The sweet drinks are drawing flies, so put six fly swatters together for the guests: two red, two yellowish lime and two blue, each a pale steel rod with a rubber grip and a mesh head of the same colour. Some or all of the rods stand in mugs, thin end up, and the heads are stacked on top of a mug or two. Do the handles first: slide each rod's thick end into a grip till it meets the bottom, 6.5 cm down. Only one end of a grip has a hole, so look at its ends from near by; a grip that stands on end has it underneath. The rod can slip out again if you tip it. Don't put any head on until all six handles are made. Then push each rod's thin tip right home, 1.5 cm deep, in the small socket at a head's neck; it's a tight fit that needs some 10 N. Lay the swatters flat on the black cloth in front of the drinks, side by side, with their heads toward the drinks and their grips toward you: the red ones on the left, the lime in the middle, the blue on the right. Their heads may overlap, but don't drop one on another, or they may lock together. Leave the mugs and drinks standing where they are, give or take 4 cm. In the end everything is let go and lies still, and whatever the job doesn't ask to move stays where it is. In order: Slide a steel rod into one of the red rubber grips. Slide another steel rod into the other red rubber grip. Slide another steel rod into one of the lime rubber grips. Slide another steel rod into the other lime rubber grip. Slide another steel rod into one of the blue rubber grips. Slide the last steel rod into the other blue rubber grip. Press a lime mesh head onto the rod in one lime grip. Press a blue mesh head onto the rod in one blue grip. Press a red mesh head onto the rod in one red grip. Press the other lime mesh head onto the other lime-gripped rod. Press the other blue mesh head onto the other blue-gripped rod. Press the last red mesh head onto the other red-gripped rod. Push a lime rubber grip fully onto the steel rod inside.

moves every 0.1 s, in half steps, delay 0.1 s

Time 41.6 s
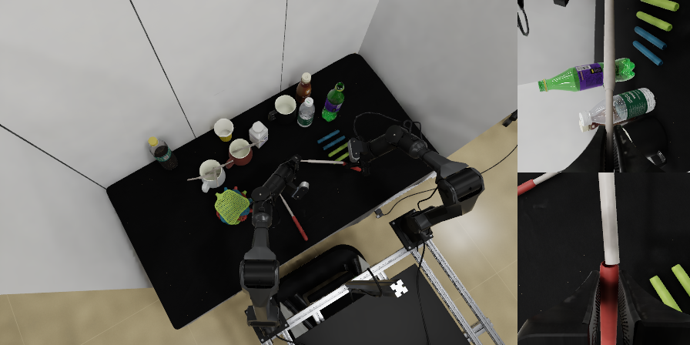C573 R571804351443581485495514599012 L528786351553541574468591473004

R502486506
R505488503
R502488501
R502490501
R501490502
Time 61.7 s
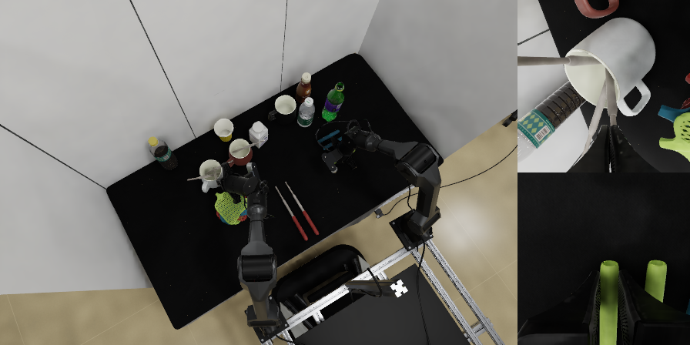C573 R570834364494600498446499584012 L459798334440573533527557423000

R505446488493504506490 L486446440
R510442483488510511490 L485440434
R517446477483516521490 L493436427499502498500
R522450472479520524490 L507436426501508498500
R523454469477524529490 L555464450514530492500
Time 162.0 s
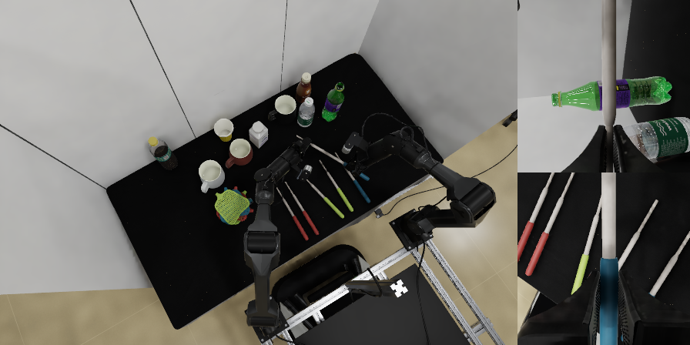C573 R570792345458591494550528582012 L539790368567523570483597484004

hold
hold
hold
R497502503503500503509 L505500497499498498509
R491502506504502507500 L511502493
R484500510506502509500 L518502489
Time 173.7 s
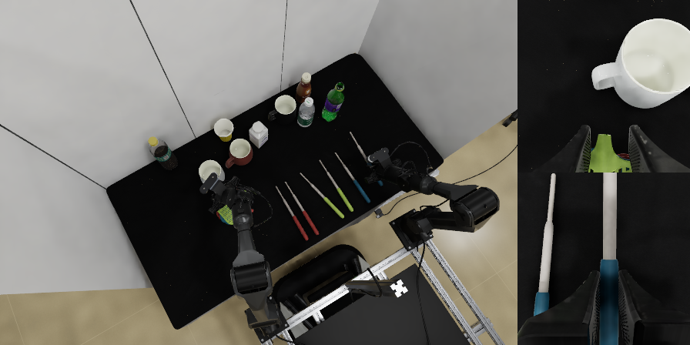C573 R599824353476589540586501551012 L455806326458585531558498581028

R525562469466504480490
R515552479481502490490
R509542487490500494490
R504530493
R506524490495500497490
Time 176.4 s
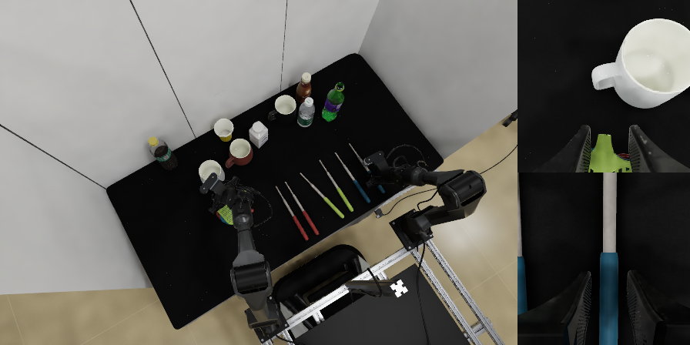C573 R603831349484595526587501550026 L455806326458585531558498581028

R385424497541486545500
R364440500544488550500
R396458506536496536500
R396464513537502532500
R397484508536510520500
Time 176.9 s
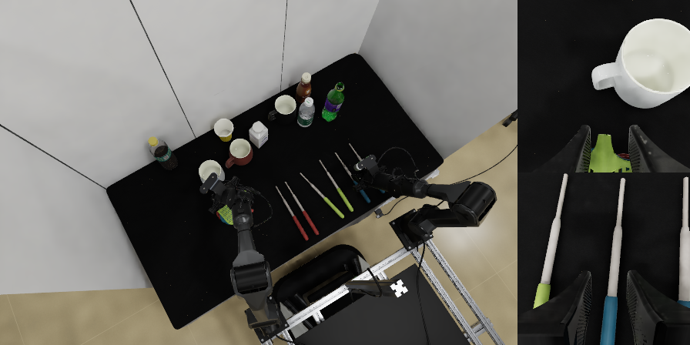C573 R581821347459580544581510558026 L455806326458585531558498581028

R386496505537516515500
R409514507534522505500
R434528507529526501500
R465530507521518501500
R481524507513510503500
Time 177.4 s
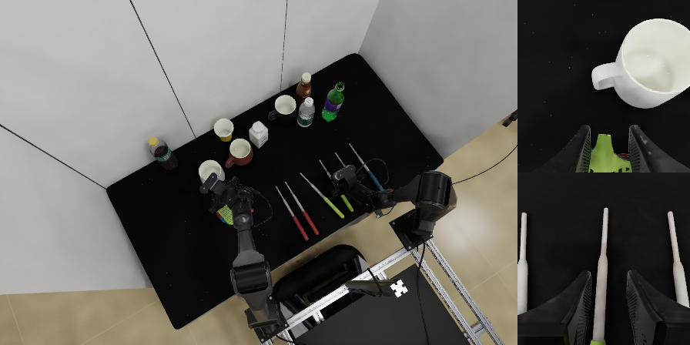C573 R564828346464570561586500551026 L455806326458585531558498581028

R490508509508504506500
R487496507506502507500
R487488505506500507500
R489486505505500505500
R489486505505500505500
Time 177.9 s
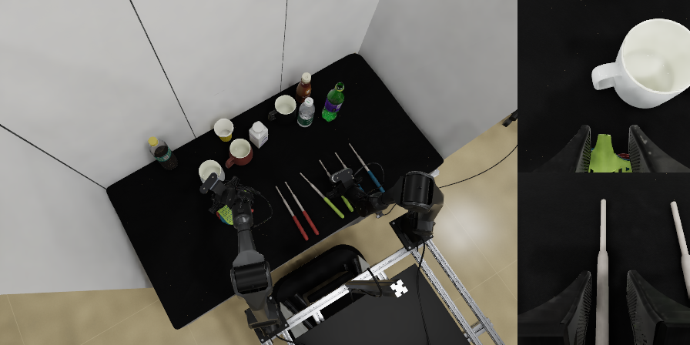C573 R565831346465569563588500548026 L455806326458585531558498581028

R489486505505500505500
R491488504
R495492503
R499494502
hold
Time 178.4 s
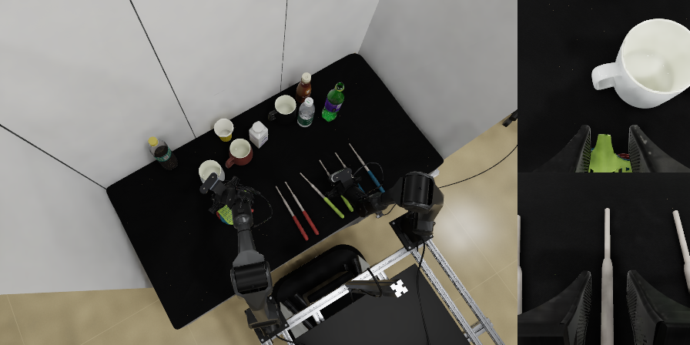C573 R563829347464567565587500548026 L455806326458585531558498581028

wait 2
R499506502 L498498499500504500500
R497514503498500501500 L498498499498508501500
R497522503 L496500499498510499500
R497528503 L496502499499512498500
R499526502 L498508499501510498500
R501524502498500499500 L499514498501510498500
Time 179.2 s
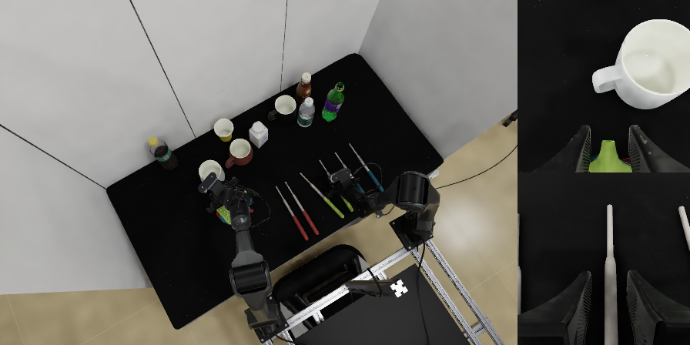C573 R563832347464567564588501548026 L453806327460585533563499577028

R501518502 L503516495
R501516502 L503514495
R501512502499498498496 L505510495499500498493
R502510501 L505508495499500498493
R502508501 L505508495
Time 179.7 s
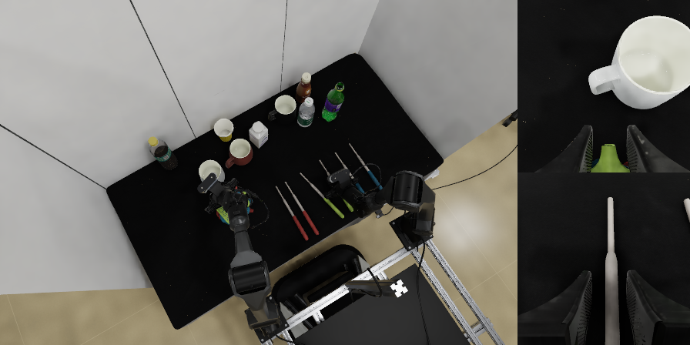C573 R562834347463568564588502548023 L453808327461585535565499576021

R502506501 L503508495
R504508501 L503506495
R504508501 L503504495
R504506501499500498477 L501502498499498498479
R504506499499500498477 L502502499500498500479
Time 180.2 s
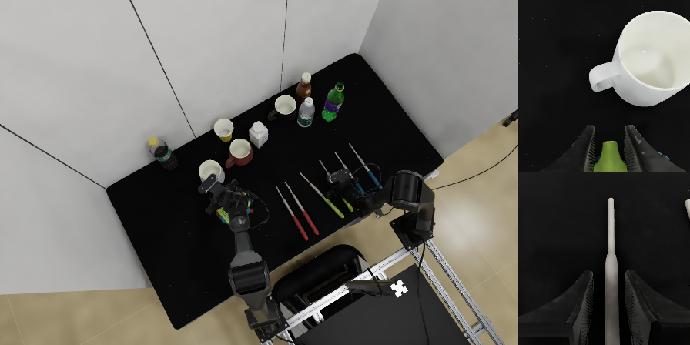C573 R562834348463567564587502549010 L454809326462586534566499576009

R503506497498500499490 L500500500500500500492
R503506497498500499492 L500500500500500500492
R503504497498500499492 L499500498500500500492
R503504497498500499492
R501496498 L500488500
R503488497 L500478500
R503468495 L502450501503508503492
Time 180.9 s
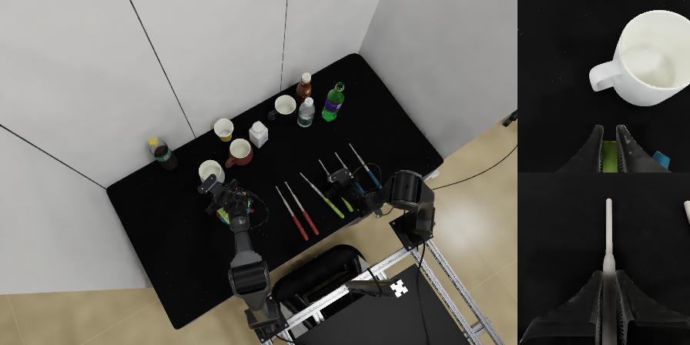C573 R562834348463568564587501549008 L454808326462586535565498576009

R503448495499498498492 L505424503506516509492
R500436494502480501492 L513416517513536519492
R500434492505464503492 L518422530520552528492
R497442488507450502492 L532432550526566535492
R492446486511446501492 L541440564527574540492
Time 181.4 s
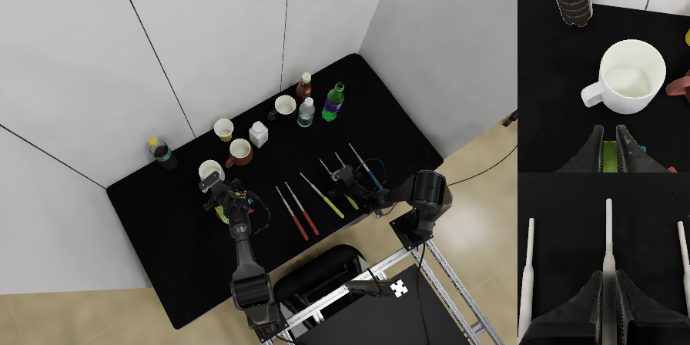C573 R563824346455568558580502560008 L456795329463578551581500558009

R488452487516444500492 L552442571530576542492
R487456489518446499492 L560444573530576542492
R483458492520448497492 L570448571530578542492
R482458494522450496492 L578452569530578542492
R481458497526452495492 L588460562529578540492
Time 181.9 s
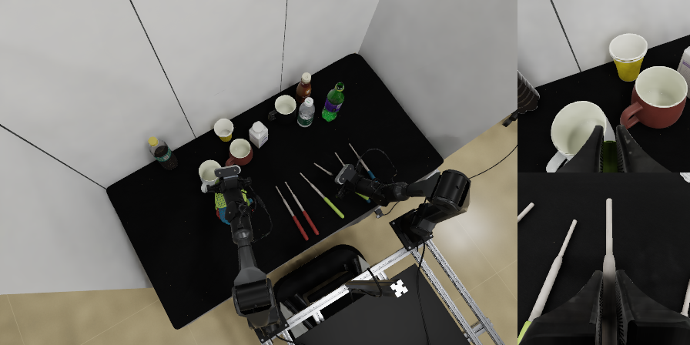C573 R561818344438565544552492585008 L468785343479556580598518513009

R476456502528452497492 L593472554527578539492
R471454508530452496492 L596488543525578539492
R468452511532450496492 L600498536524578537492
R468450512536450495492 L603512521524578535492
R467450515538450494492 L602520511523580531492
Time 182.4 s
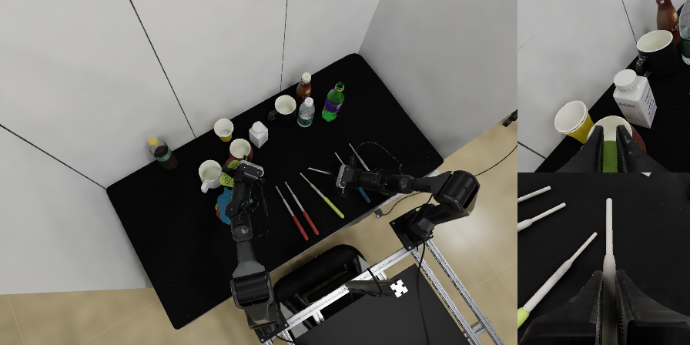C573 R557812345428562532520474595008 L488783352515540590584544467009

R464448513540450494492 L600536495520580528492
R460448514539450492492 L598546481519582526492
R457448509539452492492 L591560462518582522492
R456450505537454492492 L587568446517584516492
R452458498531462494492 L573568438511572510492
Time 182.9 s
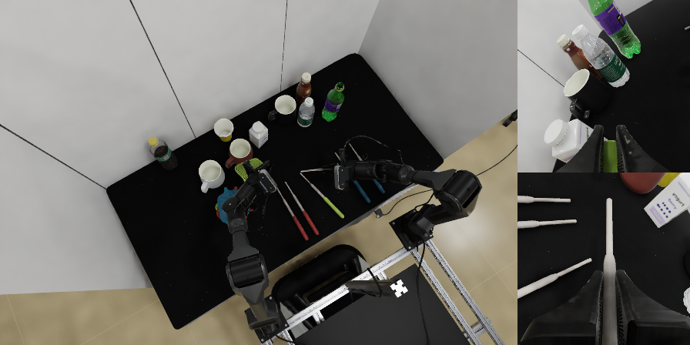C573 R550804347423560520484451586008 L507795346557536574547560435009

R449464493526468495492 L562564436507562504492
R456476491516482498492 L548536463505538503492
R462484489508490500492 L540514486504520501492
R476488496 L525500500502506499492
R485488500 L517498502
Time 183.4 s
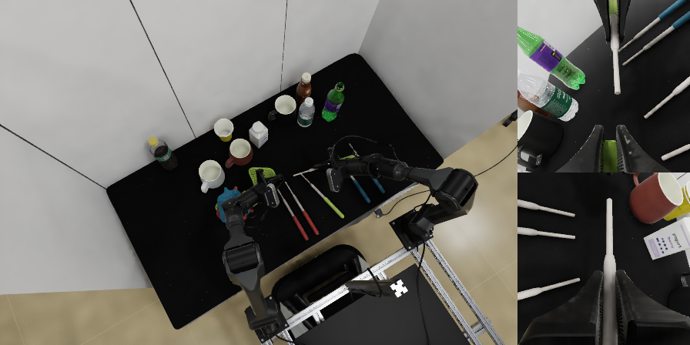C573 R543802345422561515471443577008 L516803338573536558527562427009

R490486503 L507498504
R492486502 L503498505
R492486502 L503498505
R492486502 L503498505
R494488502 L503498505
R496490501 L503498503
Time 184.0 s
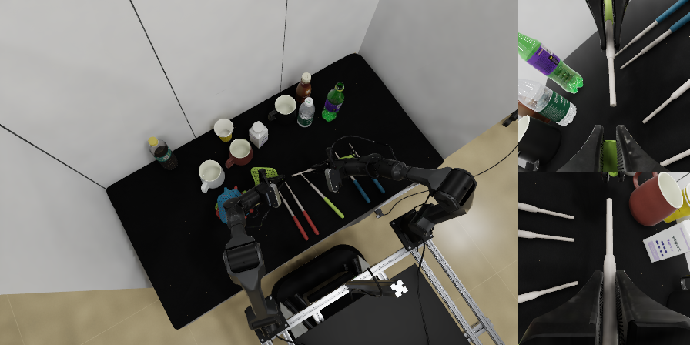C573 R542802346422561516471443577008 L517803338574536557527562427009

R498492501
R498494501
R498494501
R500494500
R500496500
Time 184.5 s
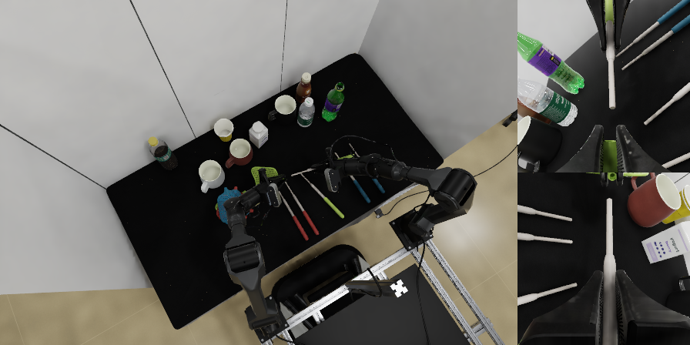C573 R541801346422560516471443577008 L517803339574535558527562427009

hold
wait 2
L505502503
L512504505
L517504508
L517504508
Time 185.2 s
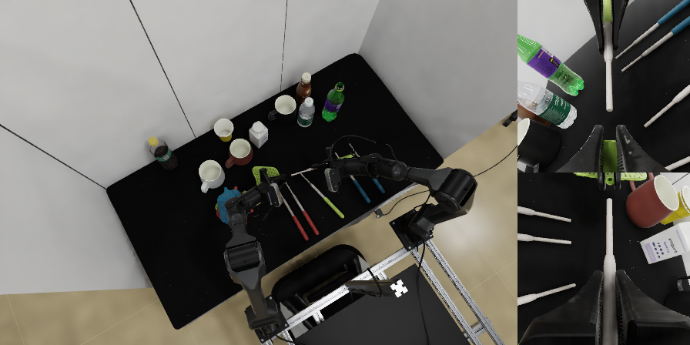C573 R541801346422560516472442577008 L519803339574535557527562427009

L512502507
L510502508
L503502505
L499504504
L497504503
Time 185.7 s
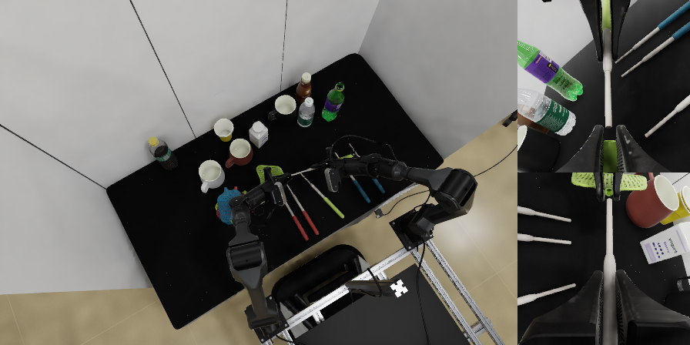C573 R541801346422560516472442577008 L521802340575534557527563427009

L497504503
L497504503
L497504503
L496502501
hold
hold
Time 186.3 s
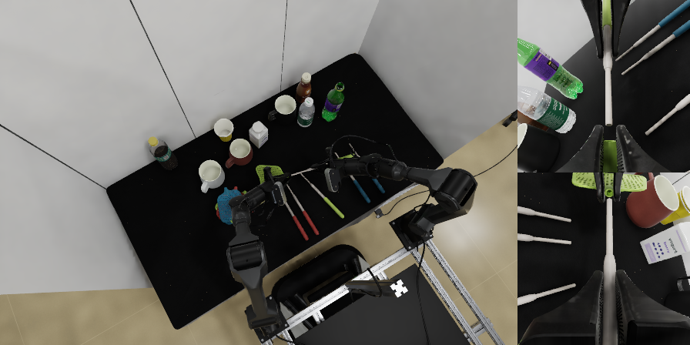C573 R541801346422560516472442577008 L521803340574535557527563427009

hold
L505500503
L512502507
L516498506
L516498504
L511496501
L506496500
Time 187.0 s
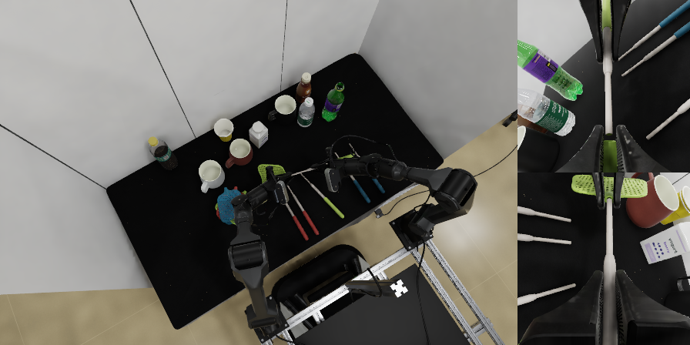C573 R541801346422560516472442577008 L523803341574536558527563427009

L504496499
L503494497
L503492497
L503492495
L505492495
L504492493
L504492493
L504490491
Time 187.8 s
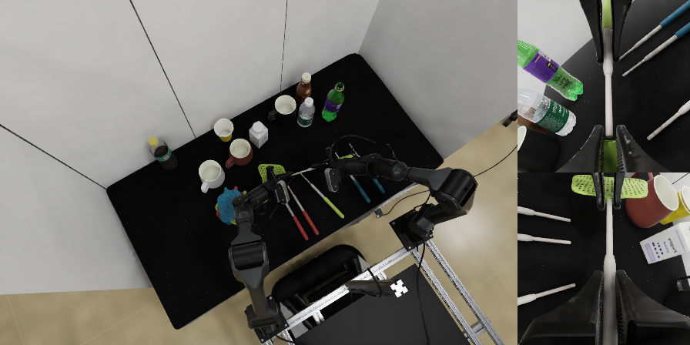C573 R541800346422560516472442577008 L523803341573536558527563427009

L504492493
L502492493
L502494493
L502494493
L502494493
L502494493
L503494495
L503496495
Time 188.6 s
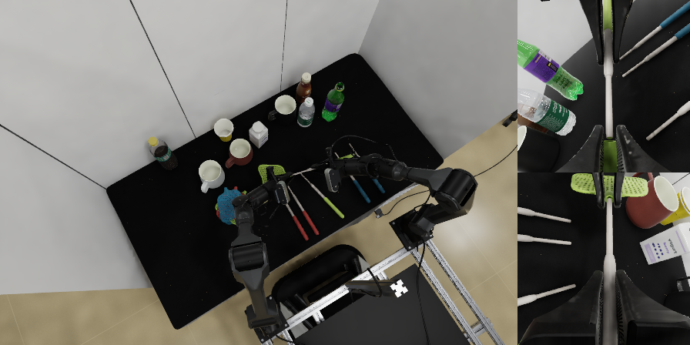C573 R541800345422560516472442577008 L523802340573536558528562427009

L503496497
L503496497
L503496497
L504496499
L504498499
L504498499
L504498499
hold
L504498499
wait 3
L504498499498494507492
L504498499493486514492
L506498500490478525492
L507500504487470530492
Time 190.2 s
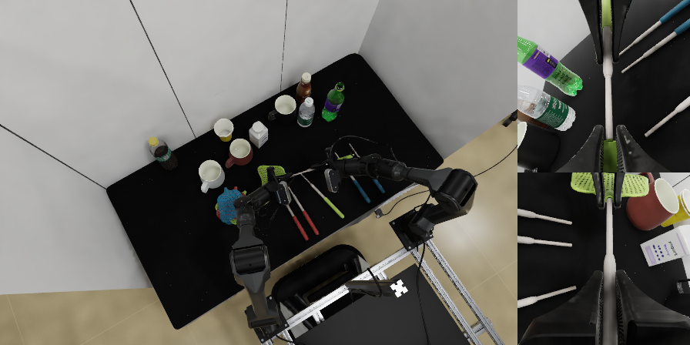C573 R541800345421560515471442576008 L523802340567543561527563427009

L508502506485468531492
L508502506485468531492
L508502506487470528492
L505502505488474526492
L505502503492484519492
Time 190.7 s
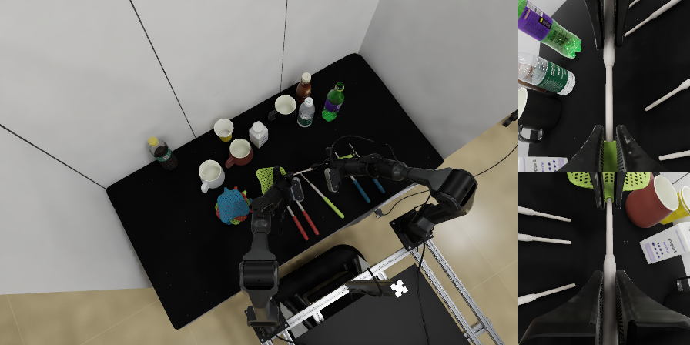C573 R541800346422560516472442577008 L524803341542561567529562427009

L505500503496492509492
L505500503
L505500503
L505500503
L505500503
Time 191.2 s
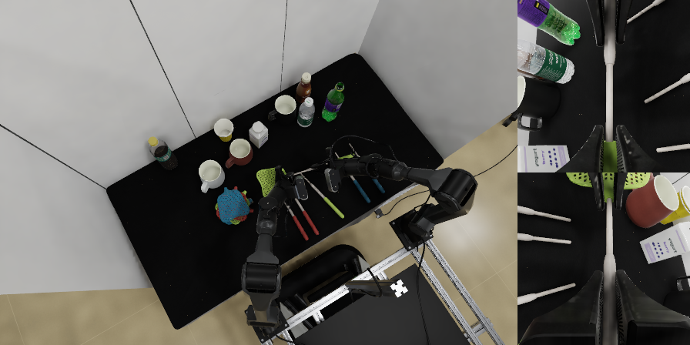C573 R541801346422560516472442576008 L524803341538563568529561426009

L505500503
L503500503
hold
hold
hold
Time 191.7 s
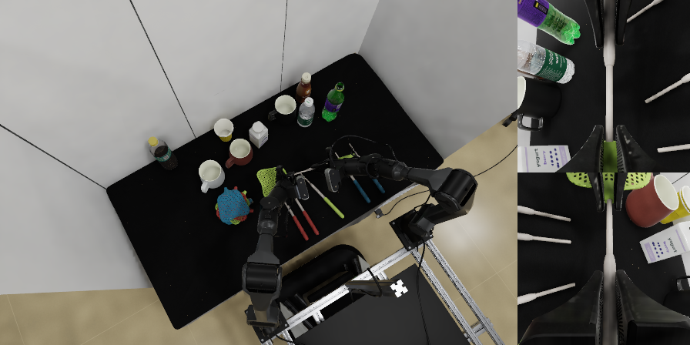C573 R542801346422560516472442577008 L524803341537563568528562427009

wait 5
R496500499 L500500500
R491500498 L502500501
R486500495 L507500504
R482500494 L512500505
R480500493 L518498506
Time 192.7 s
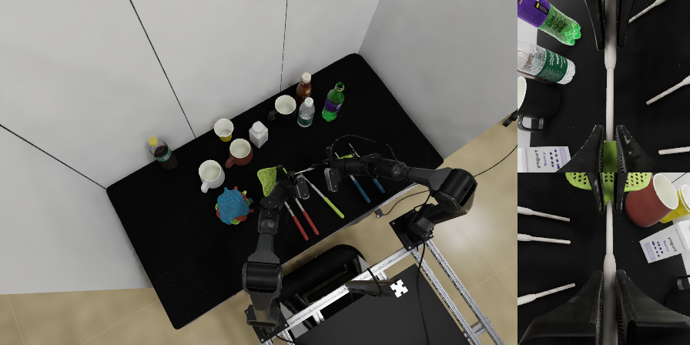C573 R541801346422560517473443577008 L524803342537564568529562427008

R479500491 L524496504
R479498489 L528494503
R478498485 L533492500500506500493
R479496485501494504492 L532490498502508499493
R481494484501494504492 L532490498501508498492
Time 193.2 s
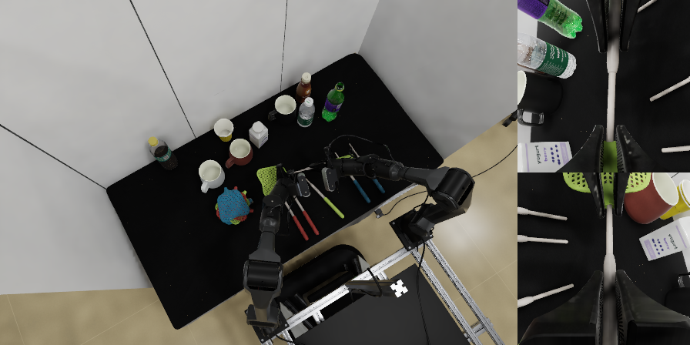C573 R540802347423561519474443578008 L524804343533565568529562427008

R481494484501494504492 L532490496501508496492
R484494486499494502492 L532490496501508496493
R483494484501492502492 L530490496501508496493
R484494486501494502492 L530490496501508496493
R486494487501494502492 L530492494501508496492
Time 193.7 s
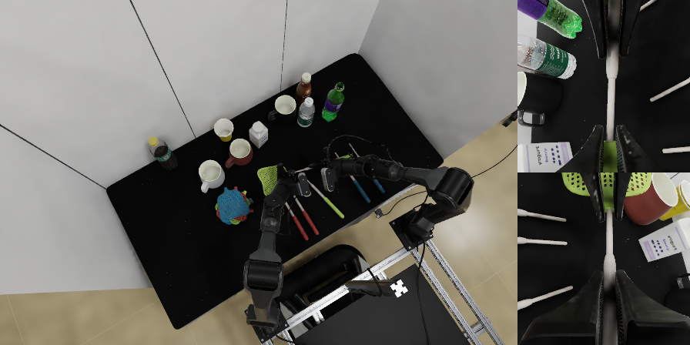C573 R539801346423561519474443578008 L525804344533565568529562427009

R488496487501494502492 L528492495501508496492
R488496487499494504492 L528490495501508496492
R488496487499494504492 L528492495501508496492
R488496487499494504492 L528490495501508496492
R488494487499494502492 L528490495503508495492
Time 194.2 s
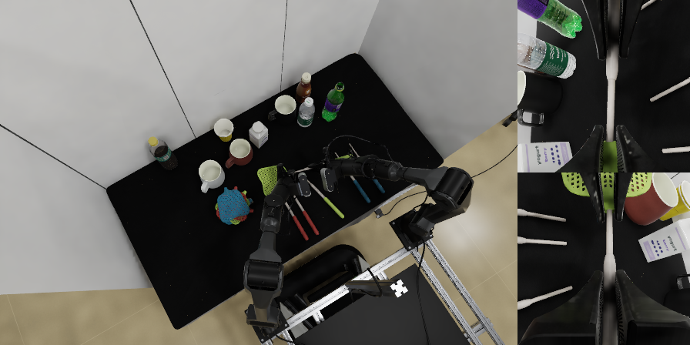C573 R539802346423561519474442577008 L524804344533565568530562427009

R488494487499494502492 L528490495503508495492
R488494487499494502492 L528492495501510496492
R490496486501494504492 L528492495501508496492
R490496486501494504492 L530492494500508494492
R490496486501492504492 L530492494501508496492
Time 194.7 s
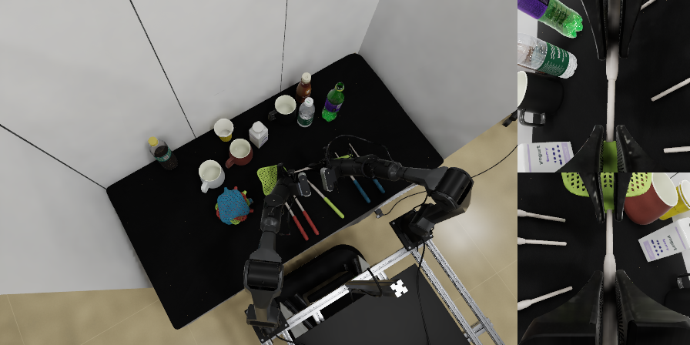C573 R539801347423561519474442577008 L524804344533565569529562427009

R490496484499494502492 L529492492501508496492
R490496484499494502492 L529492492501508496492
R490496484499494502492 L529492492501508496492
R499494488499494502492 L520494491501508496492
R508494490499494502492 L512494489500508494492
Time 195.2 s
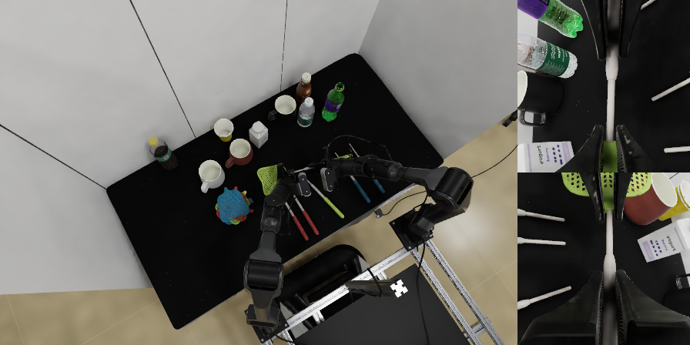C573 R539801347423561519474442578008 L524804344533565569529562427009

R510494489499494502492 L508496490500508494492
R512494491499494502492 L503496489500508494492
R508494492 L502496491501504496492
R506494492 L498496492
R504494493 L497496495499500498518
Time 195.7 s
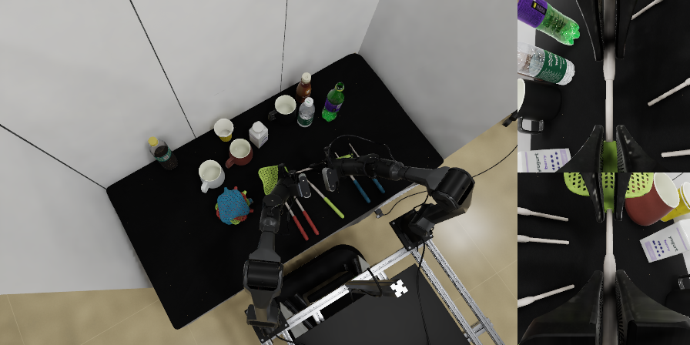C573 R540801346423561517473443578008 L526803343536564568527562426009

R505494495 L497496495499500498518
R505494495 L495498495499500498514
R509498502 L469506502499492504500
R510500506 L460510504500490506500
R508500506 L466512503498490507500
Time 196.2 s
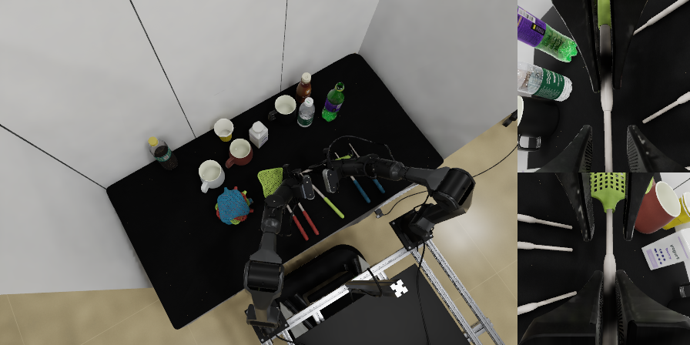C573 R539800344421560515471443577008 L530801342542562566526562426025

R506502507 L474510503497492505500
R517500508 L483506498499494502500
R525500510 L490500494
R539506517491514504492 L492490486504500501500
R545510521482524509492 L491482480508500498500
